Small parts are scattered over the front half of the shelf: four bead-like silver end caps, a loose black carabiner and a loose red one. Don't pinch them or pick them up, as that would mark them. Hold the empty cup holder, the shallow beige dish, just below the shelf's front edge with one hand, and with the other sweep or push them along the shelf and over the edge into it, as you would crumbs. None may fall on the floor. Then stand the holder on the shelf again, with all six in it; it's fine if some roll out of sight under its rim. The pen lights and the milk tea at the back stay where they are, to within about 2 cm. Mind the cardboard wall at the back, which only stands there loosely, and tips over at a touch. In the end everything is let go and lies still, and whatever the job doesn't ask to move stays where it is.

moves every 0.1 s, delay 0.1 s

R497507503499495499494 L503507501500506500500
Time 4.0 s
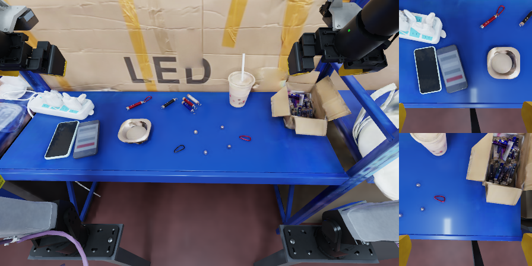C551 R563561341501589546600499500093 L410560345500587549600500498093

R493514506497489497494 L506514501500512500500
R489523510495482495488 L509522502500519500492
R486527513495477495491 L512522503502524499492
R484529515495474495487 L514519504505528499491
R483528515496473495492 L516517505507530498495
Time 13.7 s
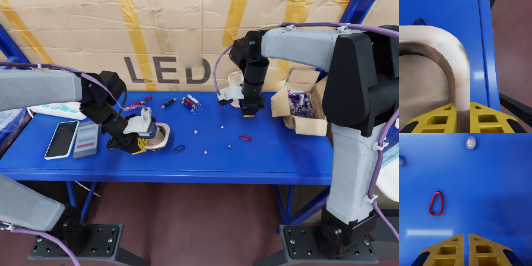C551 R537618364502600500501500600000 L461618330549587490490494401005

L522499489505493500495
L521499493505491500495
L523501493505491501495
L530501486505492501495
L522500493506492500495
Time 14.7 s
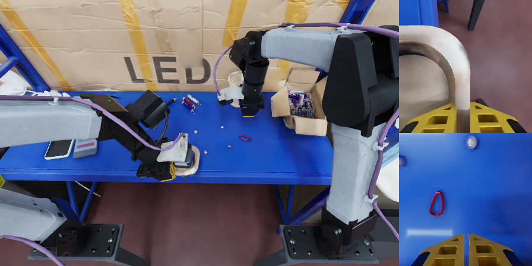C551 R537619363503600499501501600000 L483620309546588487488492401005

R500517501 L529497497507489497495
R500520501 L536497490507491497495
R499516502 L528497497507491497495
R499516502 L530498500507490496495
R499517503503500501500 L535497500507489496495
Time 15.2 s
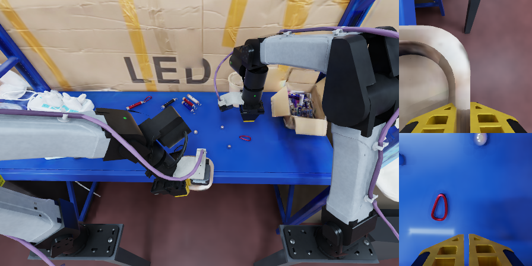C551 R538622363503600498501502600000 L492621301544589489490492401005

R499519502 L543496494507491495495
R499516502 L538492501507491494495
R499514503 L541488503507490492495
R499514503 L544488501507489492495
R499515502 L550489494507491492495
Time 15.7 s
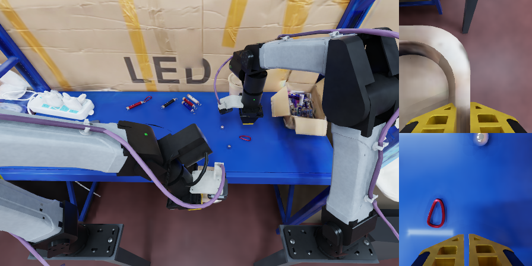C551 R538626362503600499501501600000 L502623293542590490491493401005

R499513502 L541489499507491492495
R499514502 L541494502506490491495
R500516501 L545498503506490491495
R500516501 L545500504506491491495
R500516500 L546506506506492490495
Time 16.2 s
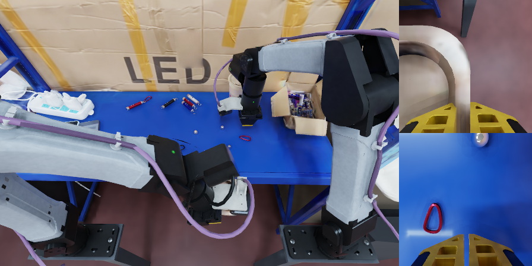C551 R538628363503600499501501600000 L513626286540591491492493401005

R499516501 L545512513506492489495
R499514501 L541510515506492489495
R499514502 L542514516506493489495
R499514501 L545513515506494488495
R500513501 L544509515506494488495
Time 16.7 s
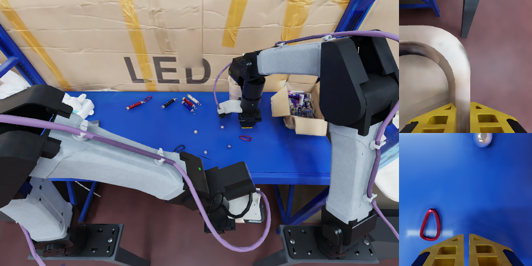C551 R538631363502600500501500600000 L521637286539592492494493400005

R500513500 L540508516506494489495
R500513501 L537504517506494489495
R500512500 L534499517506494488495
R500513500 L529497520506494489495
R500514500 L525495523506494490495
